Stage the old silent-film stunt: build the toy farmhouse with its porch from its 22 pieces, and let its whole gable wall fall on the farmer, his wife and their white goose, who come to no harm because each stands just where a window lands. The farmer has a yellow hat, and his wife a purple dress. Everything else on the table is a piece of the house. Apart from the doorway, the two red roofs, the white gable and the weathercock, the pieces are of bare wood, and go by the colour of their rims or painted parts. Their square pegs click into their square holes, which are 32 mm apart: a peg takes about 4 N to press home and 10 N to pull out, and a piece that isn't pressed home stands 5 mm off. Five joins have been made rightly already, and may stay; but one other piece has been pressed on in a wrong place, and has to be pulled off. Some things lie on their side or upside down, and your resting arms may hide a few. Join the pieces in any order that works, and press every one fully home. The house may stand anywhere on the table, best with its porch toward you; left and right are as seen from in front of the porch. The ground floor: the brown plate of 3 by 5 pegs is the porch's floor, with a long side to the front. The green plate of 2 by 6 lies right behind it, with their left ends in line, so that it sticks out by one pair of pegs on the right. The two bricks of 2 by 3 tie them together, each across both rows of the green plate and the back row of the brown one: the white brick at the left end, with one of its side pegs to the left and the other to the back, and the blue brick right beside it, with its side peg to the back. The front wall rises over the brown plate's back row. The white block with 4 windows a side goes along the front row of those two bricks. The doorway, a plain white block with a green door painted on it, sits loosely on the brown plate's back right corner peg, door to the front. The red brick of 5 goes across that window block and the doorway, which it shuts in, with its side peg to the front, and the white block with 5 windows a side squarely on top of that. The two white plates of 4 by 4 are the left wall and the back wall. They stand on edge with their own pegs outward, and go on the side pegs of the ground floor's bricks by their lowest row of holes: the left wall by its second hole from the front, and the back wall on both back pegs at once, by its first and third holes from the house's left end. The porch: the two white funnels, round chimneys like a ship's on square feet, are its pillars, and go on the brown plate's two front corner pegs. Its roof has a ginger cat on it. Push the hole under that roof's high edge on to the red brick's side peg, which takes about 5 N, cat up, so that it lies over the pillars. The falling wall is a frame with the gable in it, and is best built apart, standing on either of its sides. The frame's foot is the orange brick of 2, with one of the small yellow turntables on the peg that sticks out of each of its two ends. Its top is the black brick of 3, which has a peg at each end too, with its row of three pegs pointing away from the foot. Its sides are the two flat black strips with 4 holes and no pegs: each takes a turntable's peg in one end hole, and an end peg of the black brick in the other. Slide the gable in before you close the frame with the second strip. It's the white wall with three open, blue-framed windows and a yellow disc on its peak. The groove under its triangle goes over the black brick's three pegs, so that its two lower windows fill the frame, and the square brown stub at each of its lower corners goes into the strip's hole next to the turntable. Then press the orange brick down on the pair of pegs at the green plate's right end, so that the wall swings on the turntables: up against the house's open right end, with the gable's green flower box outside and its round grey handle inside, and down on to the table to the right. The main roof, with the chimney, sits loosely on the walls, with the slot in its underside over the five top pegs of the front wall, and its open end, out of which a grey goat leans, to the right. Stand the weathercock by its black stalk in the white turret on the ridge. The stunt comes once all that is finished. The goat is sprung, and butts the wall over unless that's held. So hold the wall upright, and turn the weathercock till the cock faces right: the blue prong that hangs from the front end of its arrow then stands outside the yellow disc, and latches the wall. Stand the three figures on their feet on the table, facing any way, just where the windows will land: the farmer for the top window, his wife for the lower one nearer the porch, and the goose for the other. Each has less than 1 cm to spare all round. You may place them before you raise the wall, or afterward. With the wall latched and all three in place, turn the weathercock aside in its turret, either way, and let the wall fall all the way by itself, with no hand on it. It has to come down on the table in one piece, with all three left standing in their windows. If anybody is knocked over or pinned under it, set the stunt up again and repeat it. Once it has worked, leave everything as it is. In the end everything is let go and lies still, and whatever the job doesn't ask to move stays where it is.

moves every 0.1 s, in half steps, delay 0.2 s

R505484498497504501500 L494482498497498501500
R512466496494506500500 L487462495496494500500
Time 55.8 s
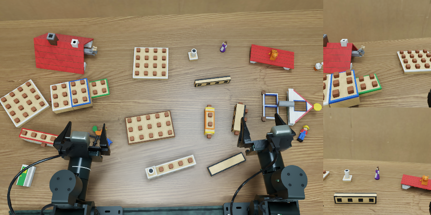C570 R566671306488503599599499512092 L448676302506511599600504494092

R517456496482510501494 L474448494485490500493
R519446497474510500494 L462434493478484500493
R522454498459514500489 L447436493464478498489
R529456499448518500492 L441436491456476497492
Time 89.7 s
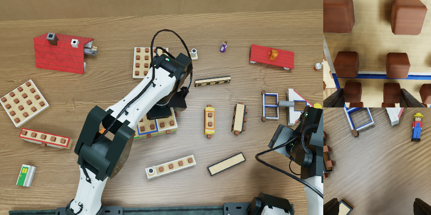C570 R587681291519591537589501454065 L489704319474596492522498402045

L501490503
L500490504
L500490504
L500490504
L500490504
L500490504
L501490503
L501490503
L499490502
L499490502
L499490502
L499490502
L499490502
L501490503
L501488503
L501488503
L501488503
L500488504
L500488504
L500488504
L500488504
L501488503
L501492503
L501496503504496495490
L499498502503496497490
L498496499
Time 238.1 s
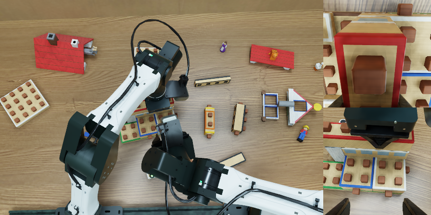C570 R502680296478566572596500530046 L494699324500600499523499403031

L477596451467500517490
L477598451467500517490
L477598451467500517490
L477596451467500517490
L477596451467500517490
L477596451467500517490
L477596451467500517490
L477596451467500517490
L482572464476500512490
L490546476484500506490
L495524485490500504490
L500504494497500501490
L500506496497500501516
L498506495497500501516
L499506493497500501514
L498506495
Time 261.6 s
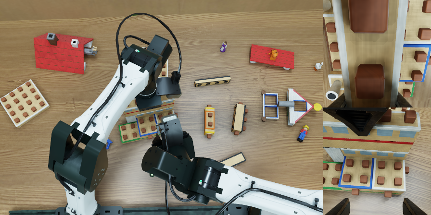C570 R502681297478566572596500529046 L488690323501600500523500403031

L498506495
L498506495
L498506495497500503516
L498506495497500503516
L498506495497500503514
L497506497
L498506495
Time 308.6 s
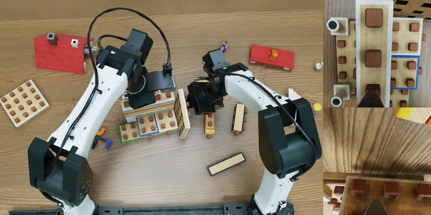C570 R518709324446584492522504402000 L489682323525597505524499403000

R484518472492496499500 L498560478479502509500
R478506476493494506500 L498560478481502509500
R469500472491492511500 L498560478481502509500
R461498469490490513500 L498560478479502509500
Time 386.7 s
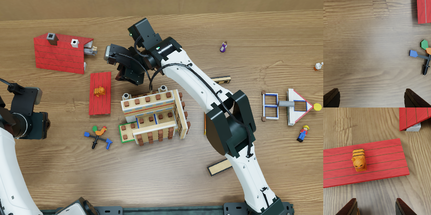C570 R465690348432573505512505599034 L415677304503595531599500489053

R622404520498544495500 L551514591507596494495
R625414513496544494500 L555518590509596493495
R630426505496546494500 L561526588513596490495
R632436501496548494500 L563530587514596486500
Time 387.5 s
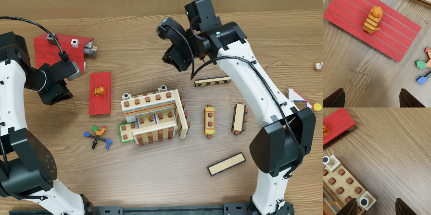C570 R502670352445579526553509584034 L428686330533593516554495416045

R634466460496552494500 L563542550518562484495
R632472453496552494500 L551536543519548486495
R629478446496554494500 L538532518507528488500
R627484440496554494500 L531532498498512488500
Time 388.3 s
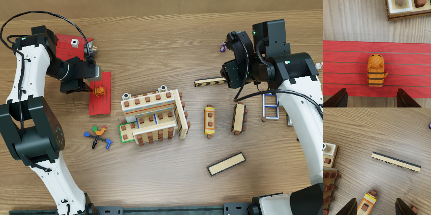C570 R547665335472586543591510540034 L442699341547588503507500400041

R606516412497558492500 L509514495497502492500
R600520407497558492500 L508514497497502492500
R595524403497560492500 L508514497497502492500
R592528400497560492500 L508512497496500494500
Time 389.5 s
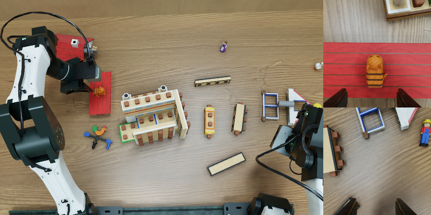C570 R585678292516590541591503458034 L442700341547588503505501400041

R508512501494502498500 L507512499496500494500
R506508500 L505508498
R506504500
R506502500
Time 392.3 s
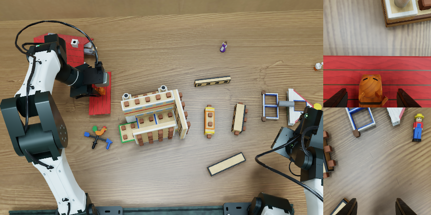C570 R586680291519590539589501454034 L447709340550587501505499400041

L514508502
L506506502500498500500
L497502501
L495500502
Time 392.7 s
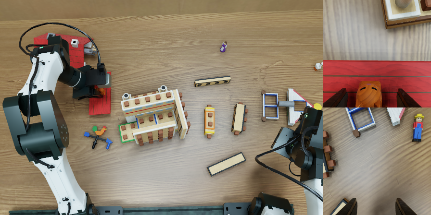C570 R586680291519590539589501454034 L448711340550587501505498400041

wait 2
L501498503
L500498504
L501498503
L501498503
L500496504
L500496504
L500496504
L500496504
L500496504
L500496504
L500496504
L500496504
L500496504
L500496504
L500496504
L500496504
L500496504
L500496504
L500496504
L500496504
L500496504
L500496504
L498496504
L499498502
L498498504
L499498502502500501460
L499498502502500501460
L499498502502500501482
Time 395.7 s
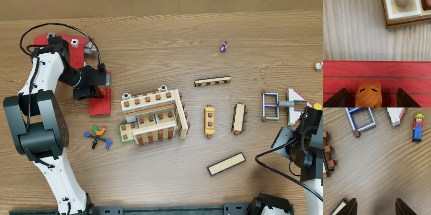C570 R586680291519590539589501454034 L448712340550587501505498400030

L499498502502500501482
L499498502502500501482
hold
hold
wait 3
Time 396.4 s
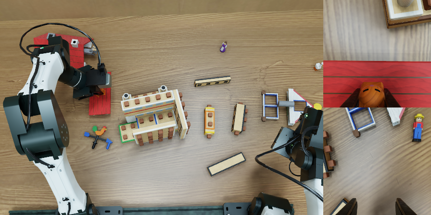C570 R586680291519590539589501454034 L448712341550587501505499400018

L507462509506500502490
L511428520512498503490
L505410524514494508490
L504400521512490514490
L509380519511482515490
L514368519509474515490
L519354517509464515490
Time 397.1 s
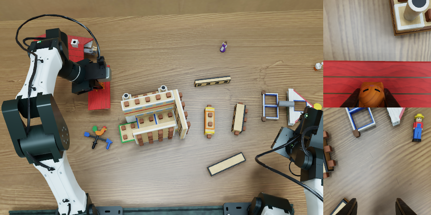C570 R586680291519590539589501454034 L449703343547588505508502400018

L524346516509456515490
L525342508511450511490
L524344499511448509490
L522346488511446505490
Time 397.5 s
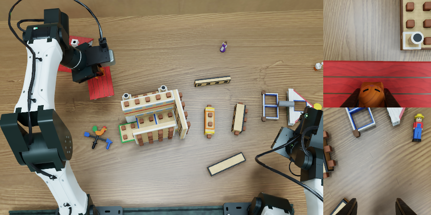C570 R586680291519590539589501454034 L453683347541590515523505403018

L523348481512444503490
L521350470513444499490
L520350463517442496490
L518360458516442494490
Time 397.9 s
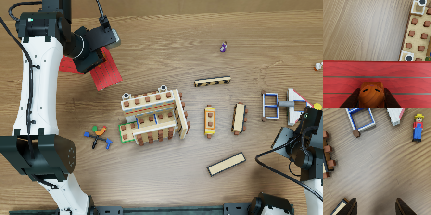C570 R586680291519590539589501454034 L458662345534590527546509412018

L515370454515442491490
R495482513502492494500 L517426475500440489490
R489466526506484492500 L519478497489438491490
R471460544505468487500 L521544517475436492490
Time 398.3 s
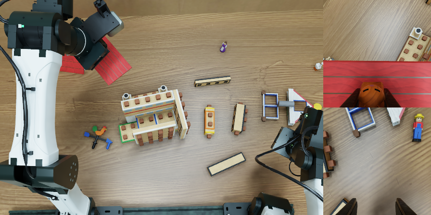C570 R586680291519590539589501454034 L463642340529587541567512427018

R455456557504456484500 L523590533466434494490
R431458567501442481492 L523622542460432496490
R415460573500432478492 L524634540457430499490
R400460573503426477491 L525632532462430503490
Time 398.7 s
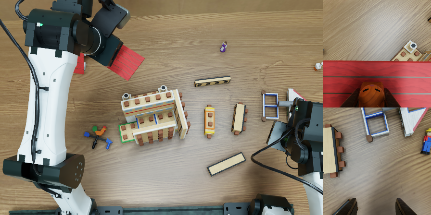C570 R582678295517590541594497466034 L468644342524588540583503444018

R391462569504424476495 L526628526467430506490
R380462558506426474493 L527628518470430509490
R374464552506426474495 L525630513471428512490
R372468537507430477494 L523624503474432515490
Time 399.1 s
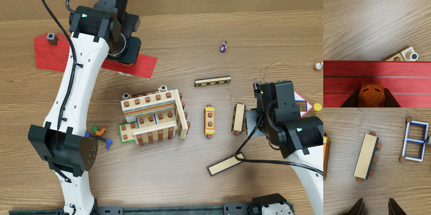C570 R564675308509590543598485511021 L476668348515596525597491477018

R368470531509432478500 L519618495480436518490
R365474517511434479495 L513574484489446515490
R364476508510436480500 L507536477497456512490
R365480496510438480500 L502512475502468510490
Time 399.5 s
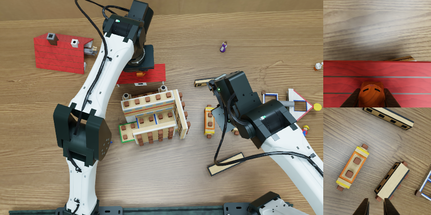C570 R542673313501589546584474548013 L482687348505599514600494508018

R363480490511440483500 L496502474505478509490
R366484479513442484500 L491484479508488508490
R371486472512444486500 L490468487510492506490
R391494472512452488491 L489484495506498507490
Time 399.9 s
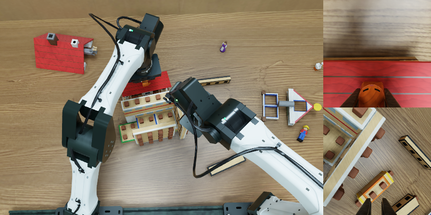C570 R520673311494588547560465572010 L485695344501600509597497522019

R406500476513460490491 L486508498498500506490
R442520478506472490500 L486510498
R470536479503480488500 L488508497
R489532485501490492500 L491508496500502506490
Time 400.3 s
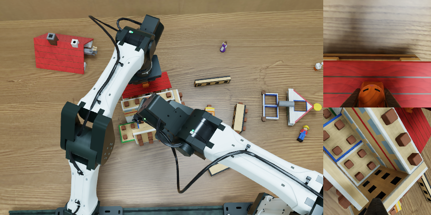C570 R504675307488587548539459583000 L485694343501600510597497524019

R497528486499494491500 L491508496500502506490
R495514491500498496500 L491508496
R492508492500500500500 L492506499
R492506492 L492504499
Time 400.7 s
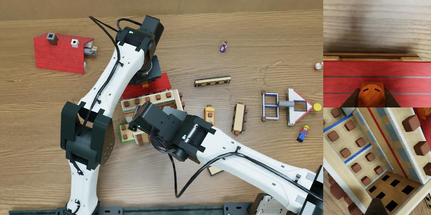C570 R501679305488587548532457584000 L485694343501600509597497524019

R493506491 L494502500
R493506491 L493500501
R492506492 L493500501
R492506492 L493500501
R493506491 L493500501
R495506491 L493500501
R495506491 L493500501
R492504492 L494500500
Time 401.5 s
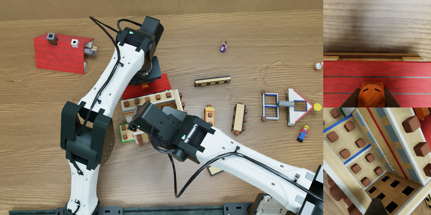C570 R501679305488586549532457584000 L485695343500600509597498524019

R492504492 L496500500
R492504492
R492504492
R492504492
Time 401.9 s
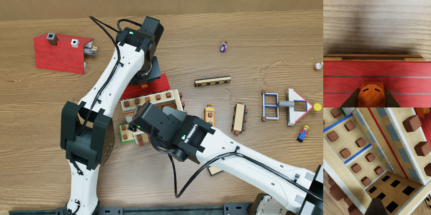C570 R501680305488587549532457584000 L484695343499600509597499523019

R492504492
R494504493
R497502497
hold
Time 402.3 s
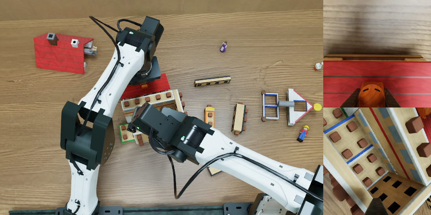C570 R500680304488587549532457585000 L484695343499600509597499523019

hold
hold
R500506500
R500512500
R501520498
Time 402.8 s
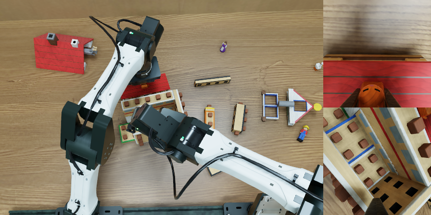C570 R500680304488587549532457584000 L484695343498600509597499523019

R501526498
R504532495495500496500
R508534490492500492500
R508526492493500495500
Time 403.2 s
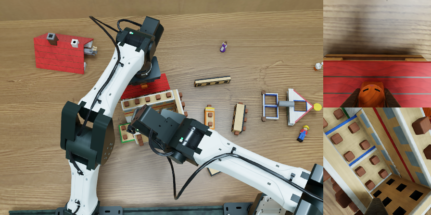C570 R500683304488587549532457584000 L484695343498600509597499523019

R508530490492500494500
R512538488489498491500
R512544486487498490500
R512544486487498490500
R516548483486498488500
R517554481484498487500
R519560480482498486500
R520564478480498485500
R520564478482498486500
R522564479483498484500
R522564479483498484500
R522564479483498484500
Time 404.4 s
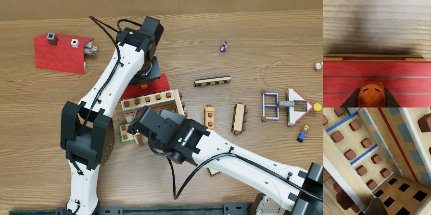C570 R500684304489587549532457584000 L484695343498600509597499523019

R522564479480498485500
R522564479480500485500
R522564479480498485500
R520564478480498485500
R520564478480498485500
R520564478480498485500 L501500498
R520564478480498485500 L502502496502500501490
R520564478480498485500
R520564478480498485500 L501494498
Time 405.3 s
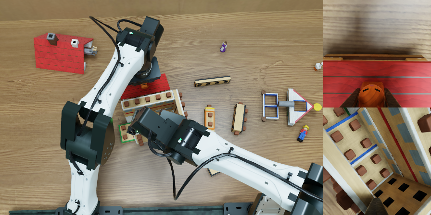C570 R500684304489587549532457584000 L484696343498600509597500523019

R520564478480498485500 L500488500
R520564478480498485500 L499488502
R520564478480498485500 L501488503
R520564478480498485500 L501486503
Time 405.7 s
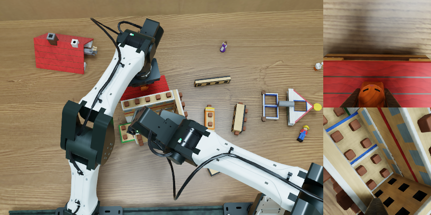C570 R500684304489587549532457584000 L483697342497600508597501523019

R520564478480498485500 L501486503
R520564478480498485500 L501486503
R520564478480498485500 L501486503
R520564478480498485500 L501486503
R520564478480498485500 L501486503
R520564478480498485500 L501488503
R520564478480498485500 L501490503
R520564478480498485500 L502496501
R520564478480498485500
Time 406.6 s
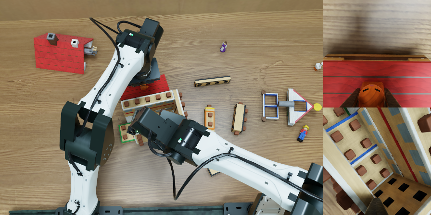C570 R500684304489587549532457584000 L483696342498600509597500523019

R520564478480498485500
R520564478480498485500
R520564478480498485500
R520564478480498485500
R520564478480498485500 L503498499
R520564478480498485500
R520564478480498485500
R520564478480498485500
R520564478480498485500
R520564478480498485500
R520564478480498485500
R520564478480498485500
R520564478480498485500
R520564478480498485500
R520564478480498485500
R520564478480498485500 L502500496
R520564478480498485500 L502500494
R520564478480498485500 L503500493
R520564478480498485500 L503502493
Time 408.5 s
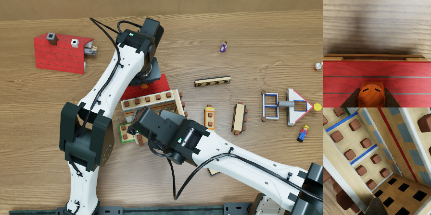C570 R500684304489587549532457584000 L484695342498599510597500523019

R520564478480498485500 L502504496
R520564478480498485500 L499504497
R520564478480498485500 L499504497
R520564478480498485500 L498504499
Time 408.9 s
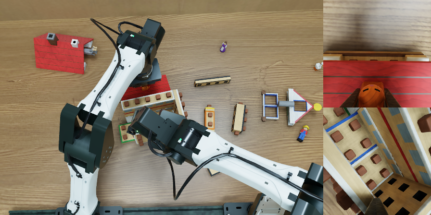C570 R500684304489587549532457584000 L484695341498599510597499523019

R520564478480498485500 L500504500
R520564478480498485500
R520564478480498485500 L500504500
R520564478480498485500 L500504500
R520564478480498485500 L500504500
R520564478480498485500 L500504500
R520564478480498485500 L498504499
R520564478480498485500 L498504499
R520564478480498485500
R520564478480498485500
R520564478480498485500
R520564478480498485500
R520564478480498485500 L498504499
R520564478480498485500
R520564478480498485500
R520564478480498485500
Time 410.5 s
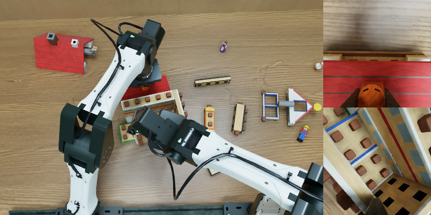C570 R500684304489587549532457584000 L484696341498599510597500523019

R520564478480498485500 L500498500
R520564478480498485500
R520564478480498485500
R520564478480498485500
R520564478480498485500
R520564478480498485500
R520564478480498485500
R520564478480498485500
R520564478480498485500
R520564478480498485500
R520564478480498485500
R520564478480498485500
R520564478480498485500
R520564478480498485500
R520564478480498485500 L499498497
R520564478480498485500 L500498500
R520564478480498485500
R520564478480498485500
R520564478480498485500
R520564478480498485500
R520564478480498485500
R520564478480498485500
R520564478480498485500
R520564478480498485500 L508506482494502498490
R520564478480498485500 L514512467491502496490
R520564478480498485500 L517516459489504495490
R520564478480498485500 L520522456484504496490
R520564478480498485500 L521526459483504495490
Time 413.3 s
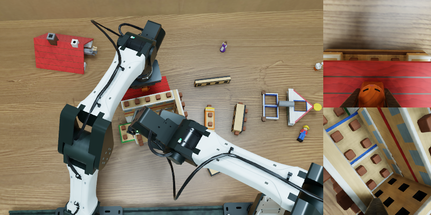C570 R500684304489586549532456584000 L484695340498599510597500523019

R520564478480498485500 L523526462482504492490
R520564478480498485500 L523526462482504492490
R520564478480498485500 L527528457480504492490
R520564478480498485500 L528532453478504491490
R520564478480498485500 L531534448476506490490
R520564478480498485500 L534536445474506489490
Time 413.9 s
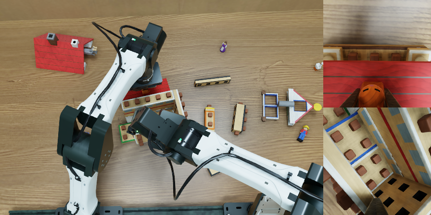C570 R500684304489586549532456584000 L485695338498600509597500523019

R520564478480498485500 L535538443472506488490
R520564478480498485500 L535536443472506488490
R520564478480498485500 L535536443472506488490
R520564478480498485500 L535536443472506488490
R520564478480498485500 L535536443472506488490
R520564478480498485500 L535538443472506488490
R520564478480498485500 L535536443472506488490
R520564478480498485500 L535536443472506488490
R520564478480498485500 L535536443472506488490
R520564478480498485500 L527530455478506491490
R520564478480498485500 L522524464482504492490
R520564478480498485500 L519520469485504494490
R520564478480498485500 L516518472487504495490
R520564478480498485500 L514516476489502495490
R522564479480498485500 L510512480491502496490
R520564478480498485500 L509510484493502497490
R520564478480498485500 L506508490494502498490
R520564478480498485500 L503504493498500499490
R520564478480498485500 L502504494
R520564478480498485500 L503504493496500498516
R520564478480498485500 L503504493496500498516
R520564478480498485500 L505504493496500498513
R520564478480498485500 L505504493
R520564478480498485500 L504504495
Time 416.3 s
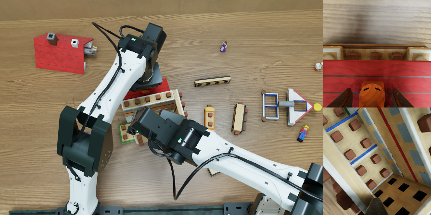C570 R500684304489586549532456584000 L485695338498600509597500523033

R520564478480498485500 L504504495
R520564478480498485500 L506504496
R520564478480498485500 L506504496
R520564478480498485500 L506504496
R520564478480498485500 L506504496
R520564478480498485500 L506504496
R520564478480498485500 L506504496
R520564478480498485500 L506504496
R520564478480498485500 L506504496
R520564478480498485500 L503504497
R520564478480498485500 L503504497
R520564478480498485500 L503504499
R520564478480498485500 L503504499
R520564478480498485500 L501504498
R520564478480498485500
R520564478480498485500 L503504499
R520564478480498485500 L503504499
R520564478480498485500
R520564478480498485500 L503504499
R520564478480498485500 L503504499
R520564478480498485500
R520564478480498485500
R520564478480498485500
R511530485487498495500 L496484509504500502500
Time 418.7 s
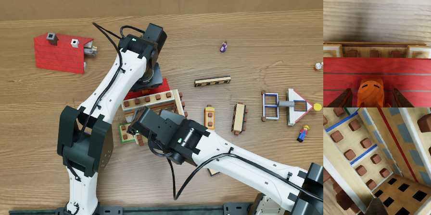C570 R500684304489586549532456584000 L485695338498600508597500523033

R499496493494498504500 L490466518508500506500
R500482496496498505500 L499434517514498502500
R502468496500500506500 L505412509518498499500
R498442499502500510500 L500414500517498501500
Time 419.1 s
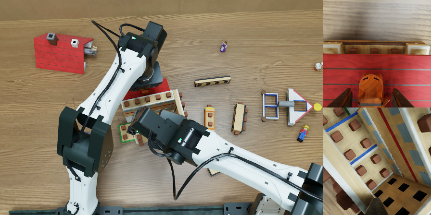C570 R500684304489586549532456584000 L485692338498600509597500523033

R494418504505500513500 L496416500517498501500
R500400506504506521500 L464440493509498504500
R512394507500512526500 L438464487504496506500
R540406502493524527500 L422466478504496502500
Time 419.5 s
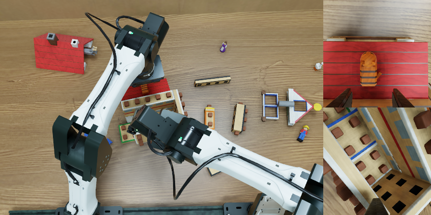C570 R501682304490587548531457585000 L486682337499599513597498523033

R563418500488536528500 L408462470505496498500
R591450490479552528514 L399456458507496499500
R605474483475562529505 L397456446507498499500
R592468493476570536500 L397462435509498499500
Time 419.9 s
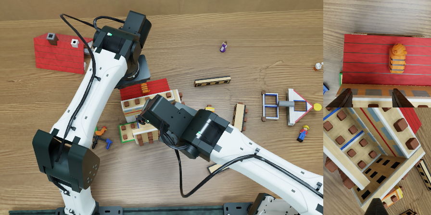C570 R507671304491588546542461582000 L477675333499599515596497527033

R575460501477574540500 L397470429509496499500
R549476518474576537509 L403478420508496501500
R532488533473578534509 L408484418508498501500
R522496540473580534509 L416496411507498503500
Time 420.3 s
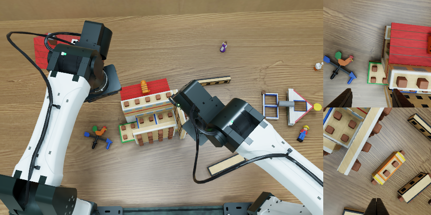C570 R526668304497593537576478562003 L458666320500598520594494533033

R524500540472580531505 L420506406509498504500
R525488539475582533508 L423518409508496506500
R526482541479582535506 L422526417510496506500
R529484540480582533508 L414540431511494511500
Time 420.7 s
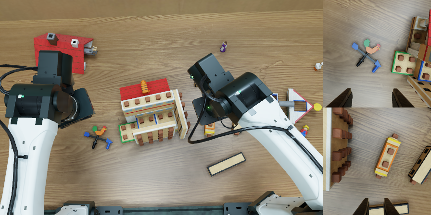C570 R532669310499597524596494526015 L444664304498597526592492538033

R531486539478582532505 L408548440510492513500
R533486540479582530508 L404556449510492517500
R533486540481582531506 L401562452509492519500
R536486539481582529507 L414558457506496518500
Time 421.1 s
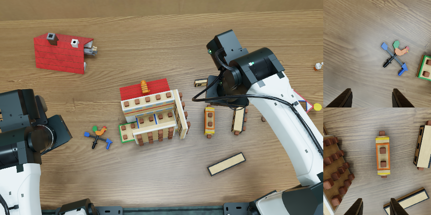C570 R539668317497599514598506482026 L428668291489593535587492548033

R538488540479582528505 L428554459502498516500
R536500548482580527506 L451542471499504513500
R534510558483576525500 L468534478496504509500
R530528573486568524500 L482532490493506501500
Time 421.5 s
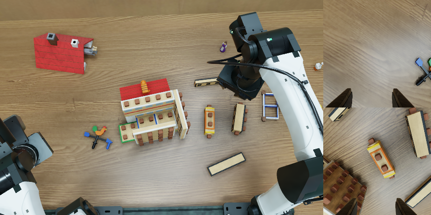C570 R547669324491599506581510442035 L414675284477589539583497556033

R526540587488562523500 L488534497489506495500
R528558594489558521500 L494530500492506494500
R530566595491554522500 L496524500493504495500
R535574588490552520500 L496520500494502498500
